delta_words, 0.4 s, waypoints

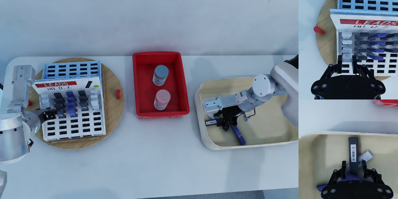R 329 822 250, -22 97 -9, -18 5 98, 31. L -236 710 225, -6 87 49, 99 -1 13, 19. Camera 868, 9 93 36, 100 -10 0

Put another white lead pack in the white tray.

R right 2 down 12 tipright 1 close 1 L left 1 down 10 tipaway 0 close 12
